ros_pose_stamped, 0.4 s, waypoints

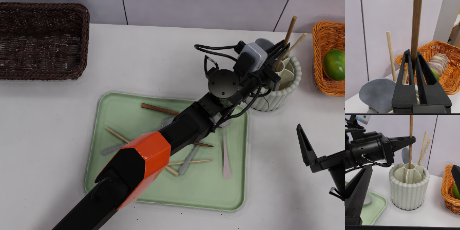R 314 -249 235, 92 38 7, 38 -93 1, 96. L 485 -190 213, 68 -72 13, -74 -67 10, 5. Camera 71 27 925, 33 2 -94, 5 -100 0
right_pose: {position: {x: 0.3137, y: -0.2486, z: 0.2351}, orientation: {x: -0.668, y: -0.136, z: -0.719, w: 0.136}}
right_gripper: {position: 0.0961}
left_pose: {position: {x: 0.4847, y: -0.1895, z: 0.2126}, orientation: {x: 0.617, y: -0.231, z: 0.674, w: 0.335}}
left_gripper: {position: 0.0054}

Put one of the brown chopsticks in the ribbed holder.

right_pose: {position: {x: 0.3138, y: -0.2488, z: 0.2353}, orientation: {x: -0.668, y: -0.136, z: -0.719, w: 0.136}}
right_gripper: {position: 0.0964}
left_pose: {position: {x: 0.4915, y: -0.1912, z: 0.1773}, orientation: {x: 0.637, y: -0.232, z: 0.655, w: 0.333}}
left_gripper: {position: 0.0000}
